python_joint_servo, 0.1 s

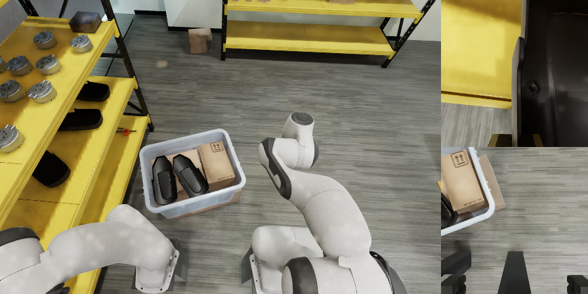R joints -1 -39 0 -159 -1 120 44, 324 -258 713, -1 -1 -100, 0 -100 1, 78. L joints 144 25 -17 -135 -36 157 110, -285 666 470, 24 25 -94, 96 8 27, 5. Camera -164 -13 1559, 55 1 -84, 5 -100 2
right.servo_j([-0.019, -0.681, -0.006, -2.783, -0.016, 2.089, 0.775])
right.gripper.move(0.078)
left.servo_j([2.511, 0.429, -0.297, -2.352, -0.620, 2.736, 1.917])
left.gripper.move(0.005)

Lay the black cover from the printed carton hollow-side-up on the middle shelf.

left.servo_j([2.436, 0.548, -0.164, -2.114, -0.546, 2.691, 1.662])
left.gripper.move(0.000)
